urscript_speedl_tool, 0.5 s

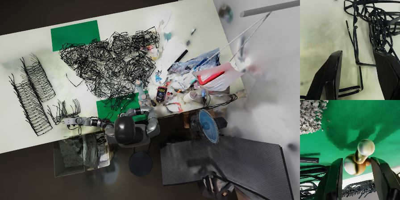R -286 1109 26, -59 81 4, -29 -16 -94, 31. L -683 1046 -16, -87 49 -3, -5 -5 100, 35. Camera 1133, 0 99 16, 100 0 0

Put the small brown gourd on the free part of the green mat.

speedl(in_tool([0.000, -0.011, 0.018, 0.00, 0.04, 0.00]), a=5) # right
rq_move(255) # right
speedl(in_tool([0.000, 0.000, 0.000, 0.00, 0.00, 0.00]), a=5) # left
rq_move(145) # left
